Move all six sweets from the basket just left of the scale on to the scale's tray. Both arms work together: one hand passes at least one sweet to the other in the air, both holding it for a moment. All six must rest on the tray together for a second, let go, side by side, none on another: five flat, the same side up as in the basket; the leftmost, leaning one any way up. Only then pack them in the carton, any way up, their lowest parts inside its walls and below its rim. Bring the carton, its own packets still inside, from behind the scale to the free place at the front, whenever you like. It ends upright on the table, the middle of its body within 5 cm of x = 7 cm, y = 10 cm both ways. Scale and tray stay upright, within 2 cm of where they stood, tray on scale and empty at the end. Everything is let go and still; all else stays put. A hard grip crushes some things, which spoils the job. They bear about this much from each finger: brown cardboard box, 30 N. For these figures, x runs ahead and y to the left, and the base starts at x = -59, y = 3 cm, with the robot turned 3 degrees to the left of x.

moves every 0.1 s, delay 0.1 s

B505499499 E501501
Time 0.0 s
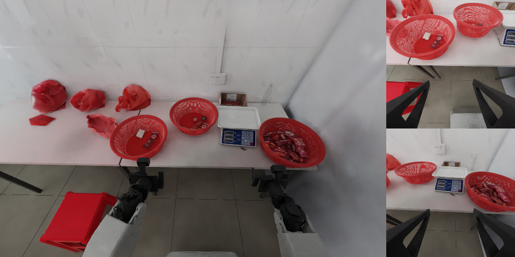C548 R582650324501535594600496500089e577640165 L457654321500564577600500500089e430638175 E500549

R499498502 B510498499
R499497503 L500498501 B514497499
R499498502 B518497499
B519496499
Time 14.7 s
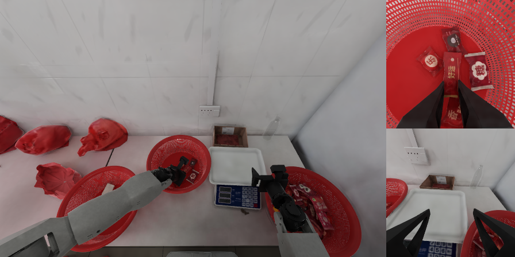C549 R580654324502535594600497500089e574644165 L486702338533584543579501439026e394622242 E500549

R494501502498490499465 L501481500
R493501504498485498479 L506472500500506500500
R493502505497483497500 L507467503500512500500
R494503505497482497500 L510464506501516500500
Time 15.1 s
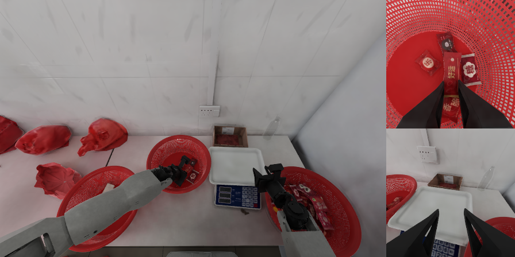C549 R575654324487537592599496516052e582644166 L489697336536585539575499434026e393620244 E500549

R493502505497482497500 L511462510502517500500
R493502505497482497500 L513463509502517501500e490471531
R493501506497482497500 L514464507502517501500e492470532
R493501506497482497500 L517463507501520500500e495470533
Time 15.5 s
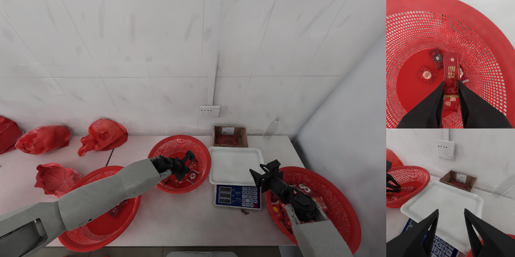C549 R572656326465542584591495541053e599642172 L494685336544585530558499418026e390612252 E500549

R492502506497482497500 L518459511502521500500e499471534
R492502506497482497500 L522463512503521500500e504474535
R493502506497482498500 L526468511503521500500e510478536
R494501507497482498500 L532478509502521500500
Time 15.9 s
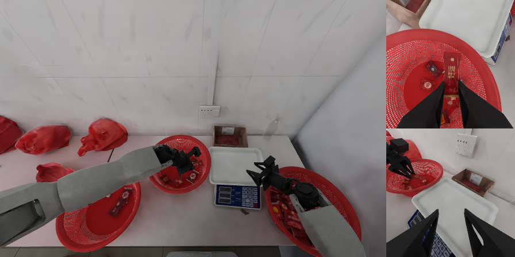C549 R567657327445547569577496564053e615640182 L501675336550585516534498406026e390603264 E500549

R494501507498482497500 L537485509502520500500
R494500508498482497500 L539490509502519499500
R494500508498482497500 L539493507501519499500
R495500508498482498500 L538495507501517500500
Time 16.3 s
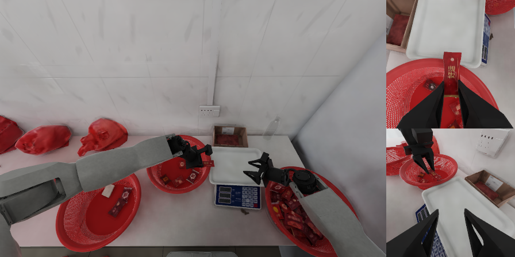C549 R562659328430552550557498582053e626636195 L514671337553585501506498400026e398599276 E500549

R496500508498483498500 L537494507502515500500
R500499508499490498500 L525494506502510499500
R497499509500495499500 L521495504501509499500
R492502507500496499500 L517498503500509500500
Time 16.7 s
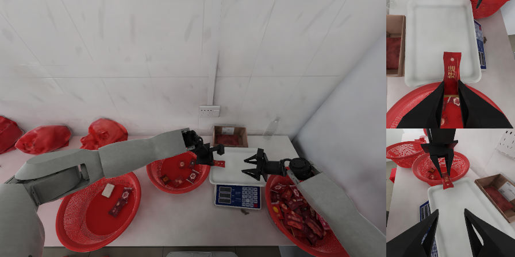C549 R560659330423555534540500592053e632633207 L527670338553584492486499401026e409598286 E500549

R489506503499495499500 L517499505501508501500
R492504504500496500500 L519495503501508500500
R494501506 L516494502501507499500
R495502506 L511496503501506499500e511503504
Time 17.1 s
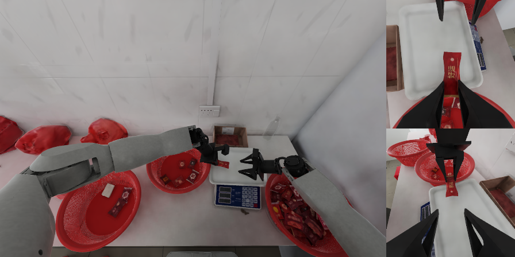C549 R557662330422555529535501594053e632633211 L532670339552584486476499403026e414597290 E500549

R494503504 L507498502500505500500e509505502
R493504503 L507498503500504500500
R493503503 L507499500500504500500
R494503504 L509498500501505500500
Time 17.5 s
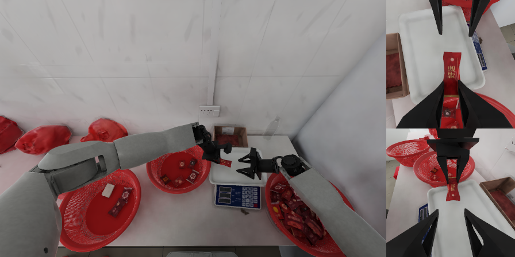C549 R554663332421555528535501594053e630635213 L534669340551585483469499405026e418597292 E500549

R496502503 L507498500500504500500
R498501502 L504497502
L501497503
L500498502
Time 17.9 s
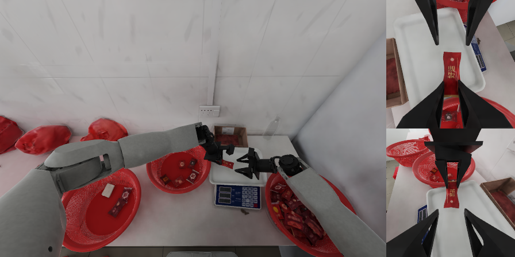C549 R553664332421555529535501594053e629635213 L537669339550585481465499406026e420597293 E500549

L500499502
hold
hold
hold
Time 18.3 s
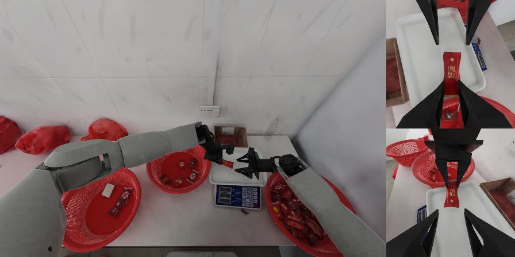C549 R553664332421555529535501594053e629635214 L537669339550585481465499406026e420597293 E500549

hold
R494504504500499499500
R488507507500497499500
R490503506
R492501506
R493504504
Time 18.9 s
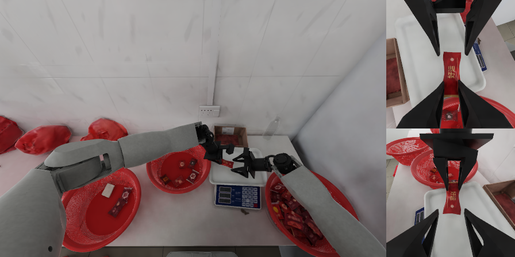C549 R549666334421555527532500595053e627636217 L537669339550585481465499406026e420597293 E500549

R493505504
R492502502499499500500
R494502502
R496502504
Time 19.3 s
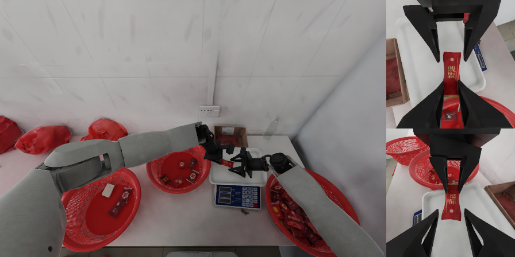C549 R546668335421556526532501595053e625637218 L537669339550585481465499406026e420597293 E500549

R495504503
R494504502
R496502501
R499500501500500501467
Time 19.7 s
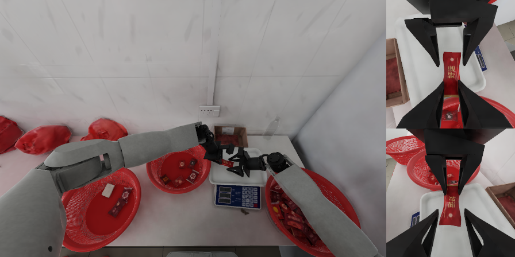C549 R545669336421556526531501595053e624638220 L537669339550585481465499406026e420597293 E500549

R501500500500500500467
R500500500500500500481
R500500500500500500492
R501499500500500500493
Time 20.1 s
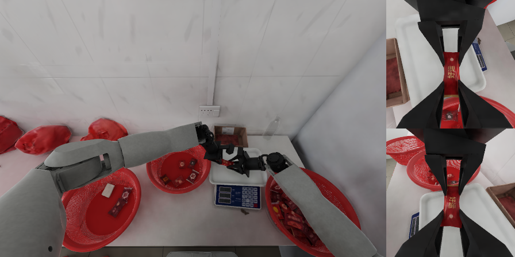C549 R544670336421556525531501595027e623638220 L537669340550585481465499406026e420597293 E500549

R500499500500500500493
R500500500500500500494
R500500500500500500504
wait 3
L500499499500500500522
L500499500500500500522
L500500501501500500513
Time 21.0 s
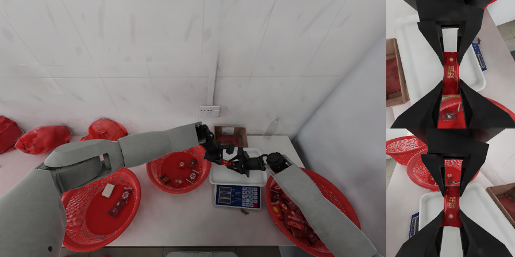C549 R544670336421556526531501595027e623638220 L537669339550585481465499406039e420597293 E500549

hold
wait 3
L495492502
L490483504
L484483507500495500500
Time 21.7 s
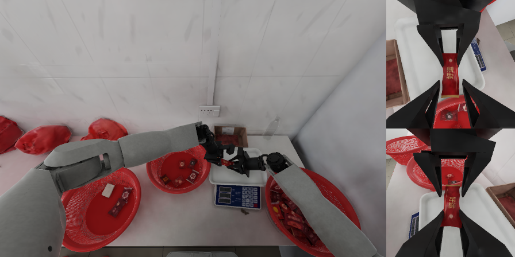C549 R544670336421556526531501595027e623638220 L537667339550585480464499407046e419597293 E500549

L478486511501490500500
R505500502500506500500 L480497507501484501500
R510501503500512500500 L483505503500481502500
R513504502500516501500 L485511498498481501500
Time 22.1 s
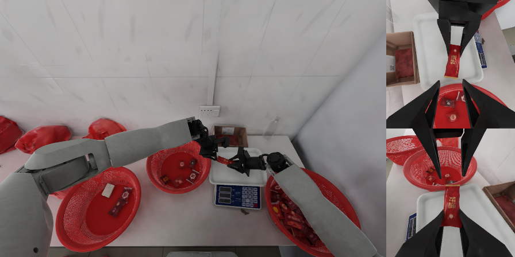C549 R546669339423556531537499593027e623639219 L530661344551585491480502402046e412595290 E500549

R512508498499518501500 L484512497498481501500
R511509497498519501500 L480511499498480501500
R510507497499519501500 L476510502498480502500
R512505500499519501500 L474512502498480502500
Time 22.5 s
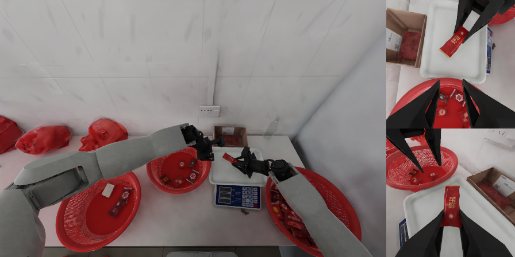C549 R553671341435556551560498580027e618642209 L524664345551586505508501400046e407601283 E500549

R513505500499519502500 L476512500499481501500
R512505500499519502500 L479512497498481501500
R512506500499519501500 L480514497497481502500
R511505500499519501500 L482514497498481501500e496516480
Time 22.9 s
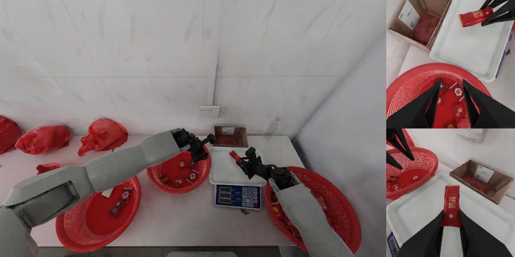C549 R561672343451555567580498559027e607646199 L515666348545587520537502407046e403608274 E500549

R513504501500520501500 L484514497498481501500e494509485
R513504501500520501500 L483514496497481501500
R512505501500519502500 L482511501498481501500
R512505502500519502500 L483513500497481500500e498509488
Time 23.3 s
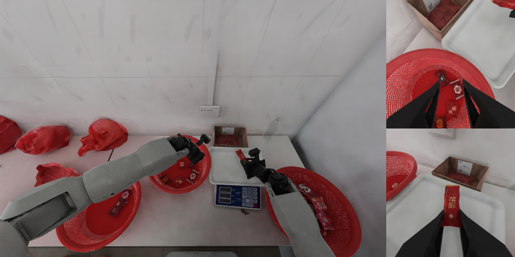C549 R568673344472555579594498534027e592650194 L508670349537588530562501421046e402613268 E500549

R513504502500520501500 L483514499497481500500e500511487
R511505502500520501500 L483514500498481501500
R508506501500519502500 L485514501498481500500
R506511501499513502500 L489517497497482499500e505511490
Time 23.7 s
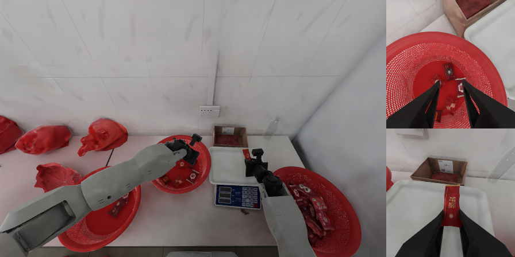C549 R574674346496554584600498506027e576652192 L499674352525589538581502442046e402617262 E500549

R504514501499508501500 L491519495497482499500e504506495
R504517500499503500500 L486516499497481501500
R505517500e509500499 L483510507499480501500
R501511500500500500520e512500499 L487513503498480500500e506505498
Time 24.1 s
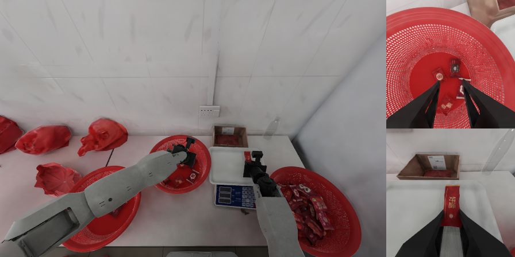C549 R576680346504555583600500495027e568652192 L493680352514590541594501466046e404621259 E500549

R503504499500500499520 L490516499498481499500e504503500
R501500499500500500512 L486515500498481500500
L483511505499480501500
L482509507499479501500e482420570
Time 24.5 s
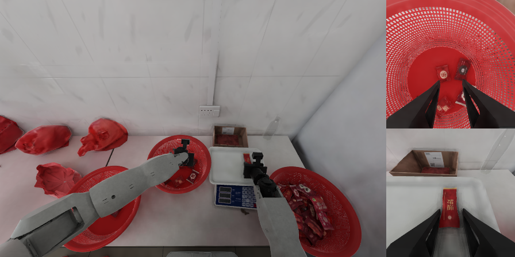C549 R578682346505556583600498495045e571652192 L490686351505591542599500489046e405622259 E500549

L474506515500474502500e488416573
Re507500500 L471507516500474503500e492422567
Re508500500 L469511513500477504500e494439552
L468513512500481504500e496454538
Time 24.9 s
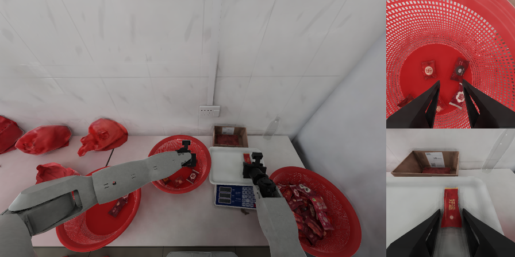C549 R576682345504556583600500495045e571652192 L493688350504592540600497499046e403610271 E500549

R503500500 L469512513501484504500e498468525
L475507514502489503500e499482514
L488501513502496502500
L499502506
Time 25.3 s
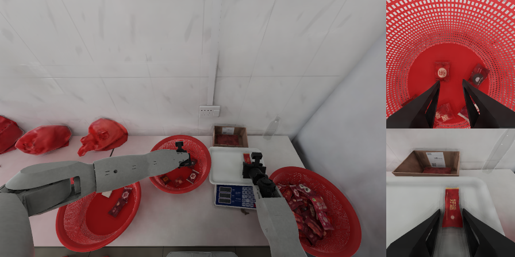C549 R576682346504556583600499496045e572652192 L483693354493591540599501515046e402601279 E500549

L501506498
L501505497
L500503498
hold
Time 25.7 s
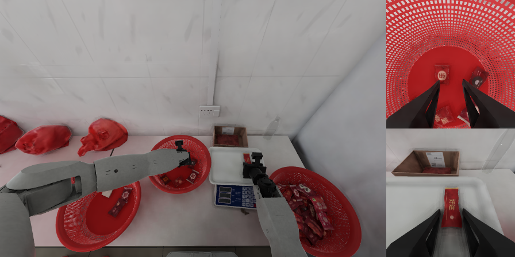C549 R577682346504556583600499496045e572652192 L483693354493591541599501515046e403602279 E500549

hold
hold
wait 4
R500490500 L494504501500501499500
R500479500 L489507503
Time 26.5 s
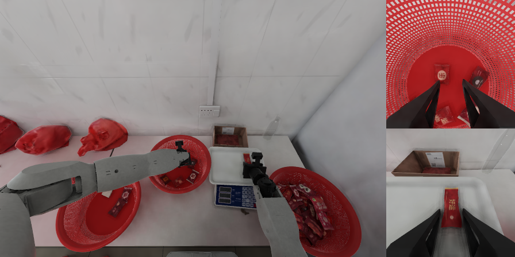C549 R577682346504555583600499495045e572652192 L484694354494591541599500514046e403602279 E500549

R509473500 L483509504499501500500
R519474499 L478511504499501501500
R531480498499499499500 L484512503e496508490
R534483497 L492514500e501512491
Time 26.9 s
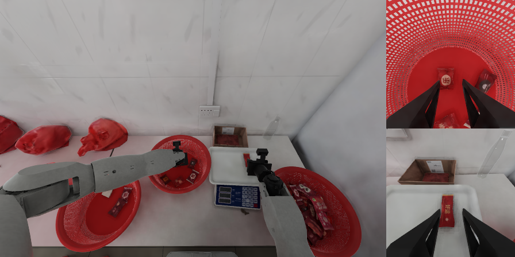C549 R581673345504555583600500496045e575652192 L479697356496591541599499512046e401602278 E500549

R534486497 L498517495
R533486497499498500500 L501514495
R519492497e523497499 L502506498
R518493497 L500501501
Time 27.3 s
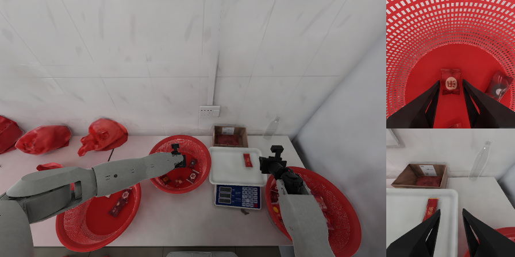C549 R595667345502556583600500497045e584651192 L477702355495592540599500513046e402605275 E500549

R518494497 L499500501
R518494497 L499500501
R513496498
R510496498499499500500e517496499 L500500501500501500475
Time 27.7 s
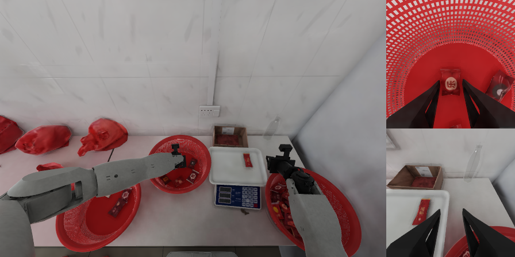C549 R602664344502556583600499497045e590650192 L477703355495592540599500512046e402605275 E500549

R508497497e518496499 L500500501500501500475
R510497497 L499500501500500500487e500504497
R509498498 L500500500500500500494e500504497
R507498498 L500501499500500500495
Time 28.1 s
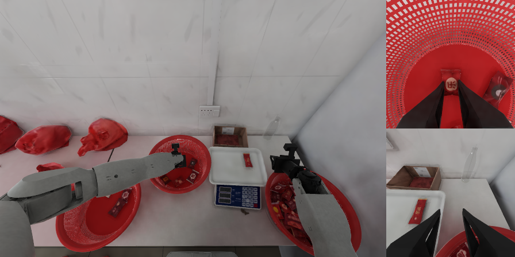C549 R605662344502556583600499499045e596649192 L478702356496591540599499512026e402606275 E500549

R505498498 L499501498500500500495
R506498498499499500500e514496499 L500500500500500500505
R506498498e516495499
R506499498
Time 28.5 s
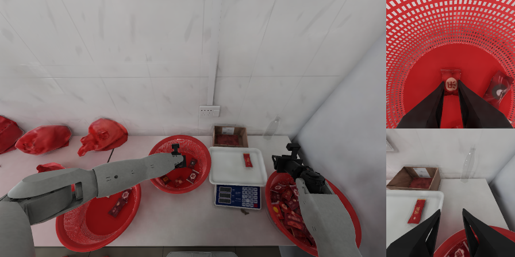C549 R607661343501556583600500499045e598648192 L478703355496591540599500512026e402606275 E500549

hold
hold
hold
hold
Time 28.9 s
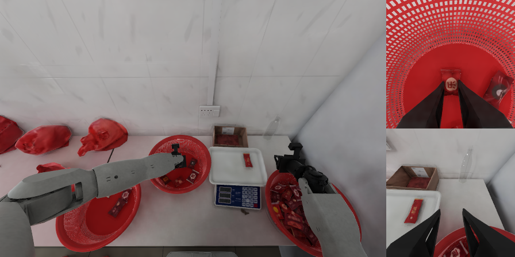C549 R609661343501557582600499499045e601647191 L478703355496591540599500512026e402606275 E500549

hold
L500490500
L501480500
L511471498501501500500
L516468498502502500500
L524468498502503499500
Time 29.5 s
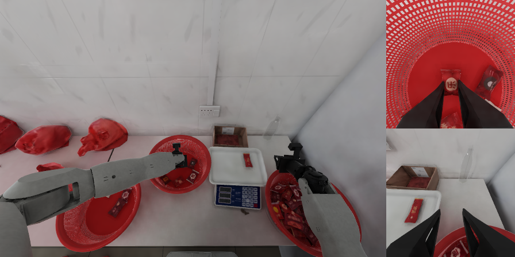C549 R609661343501557582600499499045e601647191 L480697353495592540599501511026e401604275 E500549

L526471497502503499500
L529472496502503499500
L530470497502504500500
L532464500503504500500e513453540
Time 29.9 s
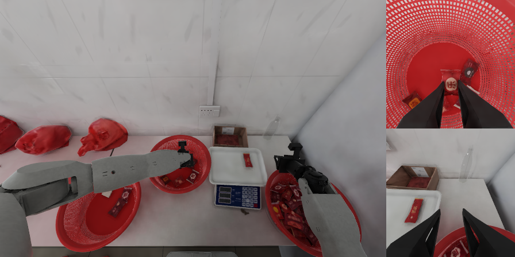C549 R609661343501557582600499499045e601647191 L489689350497591541600500507026e402599280 E500549

L534460502504504500500e516450541
L538458500504504500500e520449541
L541458499504505500500e520457533
L543463496504505500500e523466525
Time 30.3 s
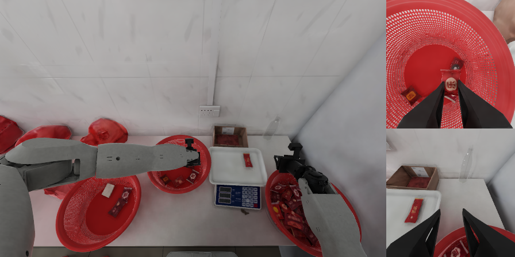C549 R609661343501557582600499499045e601647191 L498680348499590543600500503026e406586291 E500549

Re499482499 L543468496503506497500e523476517
R500497500e498480499 L525480497501502500500
L520492493500501502500
L526495491500501502500
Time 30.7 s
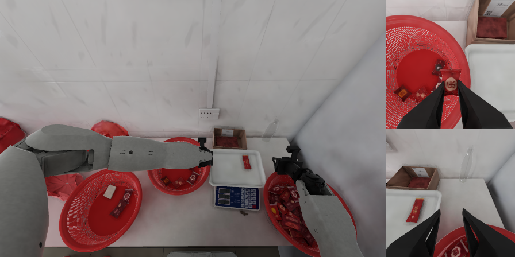C549 R607666344500557582600500500045e600647192 L511676348503589545600498497026e414584298 E500549

L536494488500503502500
L543493486500504501500
R500502499 L542494487500503501500
R499504499 L539495489500503501500
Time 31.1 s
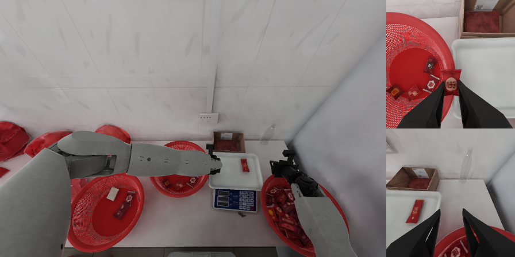C549 R607676350500557582600500500045e599648197 L522687350503589545600500493026e424593304 E500549

R500504499 L538497489500503500500
R500503500e498490500 L539498488499503500500e531500503
R500505500 L539501489499503500500
R500506500 L538504490499503501500
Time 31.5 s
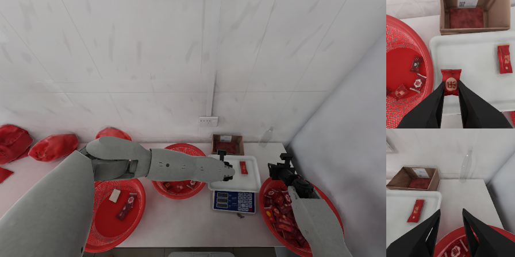C549 R607684347501557582600500499045e597650194 L536696344505589545599500489026e437601303 E500549

R500506500 L538505489498503501500
Re500502501 L539503487498504500500e531506502
Re501506501 L540502488499504499500e529508503
Re501507500 L538505490499503500500
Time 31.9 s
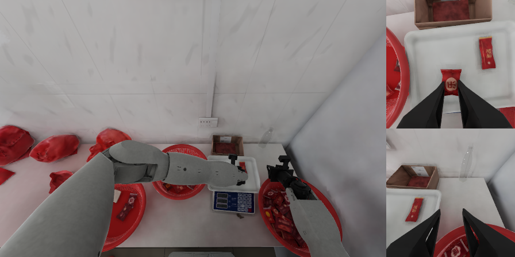C549 R608690344501558582600500499045e597653191 L551703337506590543599501484026e450608300 E500549

R500503500e501507501 L535507491498503500500
Re501507500 L531506489498503500500e525508500
R500503500 L525505492
L517508497500501500500
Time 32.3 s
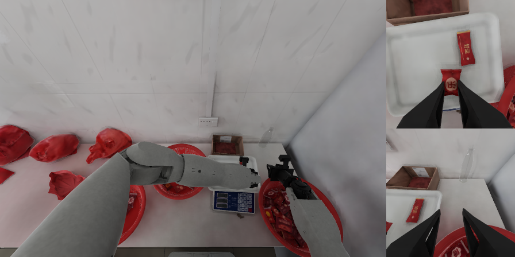C549 R607687347500557582600500500045e597650194 L562701336508591540598500481026e460606303 E500549

L512510497
L509510497499501500500
L507508497e503515491
L503507499e500517489
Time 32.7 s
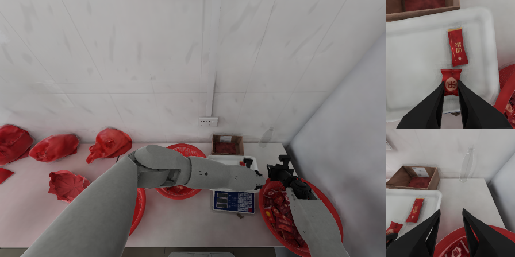C549 R607687347500557582600500500045e597650194 L567704336508591540598500479026e465609301 E500549

L501510497
L498512496
L499510500
L500506501e498515490
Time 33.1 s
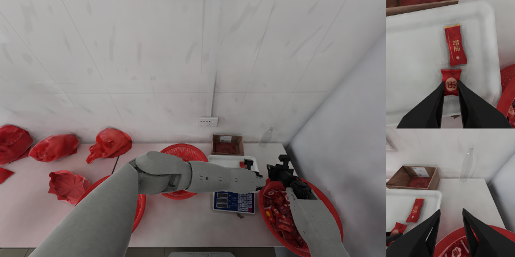C549 R606687347500557582600500500045e597650194 L568707335508591540598500479026e466613298 E500549

L501503500500501500524e498514491
L500505495499500500524
L497506495499500501515
hold
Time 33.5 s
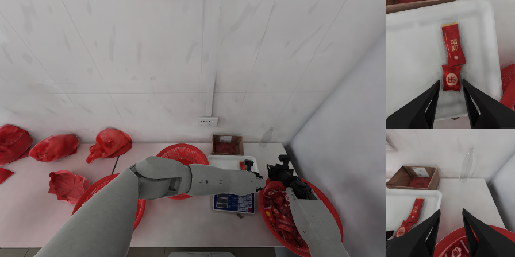C549 R606687347500557582600500500045e597650194 L569708334509591540598500478048e466616295 E500549

hold
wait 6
L500491501
L499481501
L491474509
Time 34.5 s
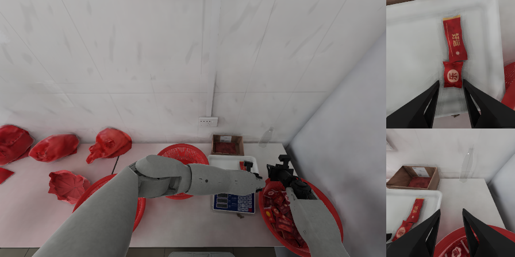C549 R606687347500557582600500500045e597650194 L567708332508592538598500479048e465614297 E500549

L482472517504502499500
L470485515503502499500
L459496515
L457501513501501501500e455516486
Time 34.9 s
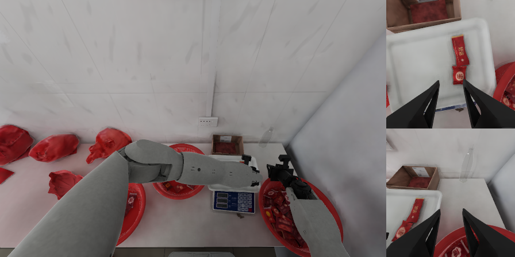C549 R606687347500557582600500500045e597650194 L561698337510591541597500477048e457606303 E500549

L461498512502502500500e454522480
L462500507501502499500e456520480
L457508502
L459504506500502500500
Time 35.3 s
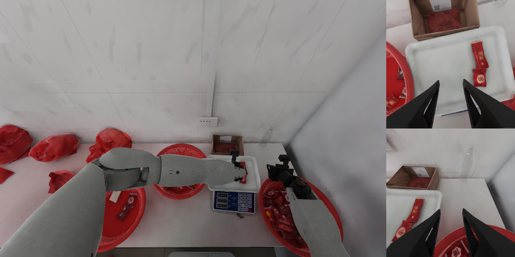C549 R606687347500557582600500500045e597650194 L546696342511590543597500474048e441610298 E500549

L463498510e463509483
L465493514502502500500e465512479
L462500511
L458511501498502501500
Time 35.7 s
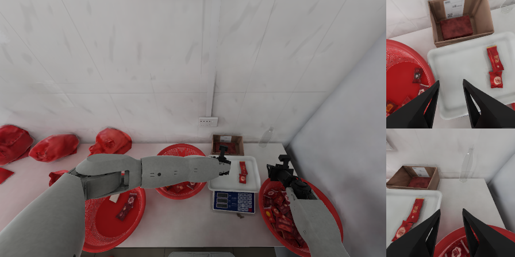C549 R606687347500557582600500500045e597650194 L533692349513588545596500472048e428611293 E500549

L461506505e469504482
L463501511501502500500e471506480
L463502510500502500500
L461511504498503501500
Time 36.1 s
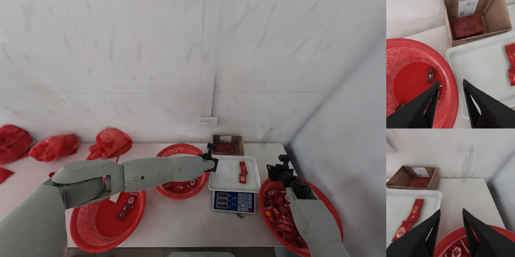C549 R606687347500557582600500500045e597650194 L518693353515588545595500469048e416611287 E500549

L463510507e477502483
L467515510500502501500e485508483
L471525508498502501500
L476538500496502502500
